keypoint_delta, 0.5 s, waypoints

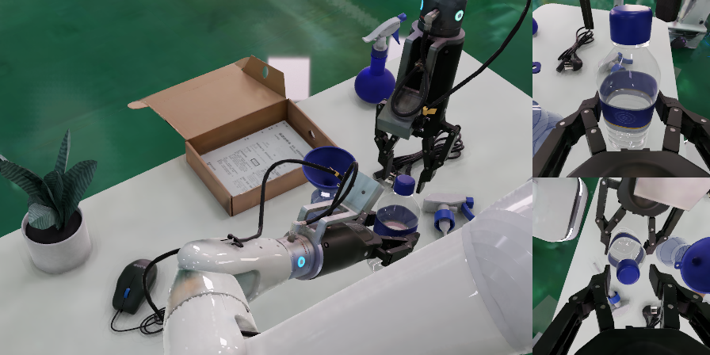R 203 817 794, -9 98 -19, -85 2 53, 50. L 203 914 782, 67 45 59, 69 -8 -72, 65. Camera 1050, 0 72 70, 100 0 0

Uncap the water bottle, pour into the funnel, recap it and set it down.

R501506499458501527544498474 L499499501472502530528495472
